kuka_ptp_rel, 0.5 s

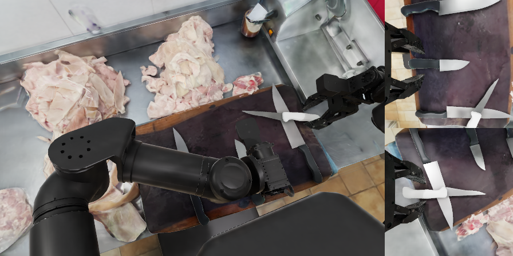R joints 23 -60 -14 -120 5 38 73, 328 -399 66, 12 29 -95, 92 -38 0, 50. L joints -78 6 -106 -122 158 -27 77, 190 -143 95, 0 -14 -99, -5 -99 14, 56. Camera 169 56 807, 31 -10 -95, -31 -95 0

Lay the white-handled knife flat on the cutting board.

R: PTP_REL {A1 -0.52, A2 0.25, A3 1.24, A4 1.00, A5 0.18, A6 -0.73, A7 -0.79}
R: GRIP(50.5)
L: GRIP(56.0)
